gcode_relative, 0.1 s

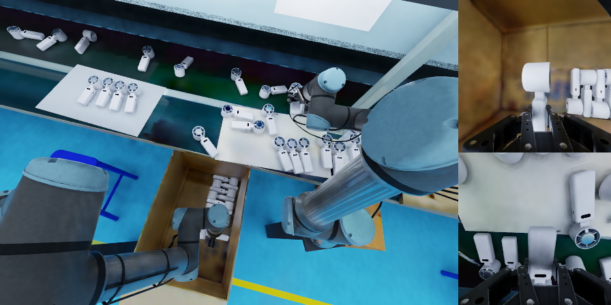R 562 -525 118, 48 -11 -87, 22 98 0, 42. L 21 -76 -181, -20 9 -98, 93 -31 -22, 26. Camera 19 -95 769, 41 -11 -90, -12 -99 6

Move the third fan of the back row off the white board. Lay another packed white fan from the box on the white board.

T1 G91 G1 X21.5 Y-7.3 Z-14.5 A0.0 B-0.2 C-2.6 S1.3
T2 G91 G1 X-0.2 Y0.0 Z-0.5 A0.0 B0.0 C0.0 S0.2
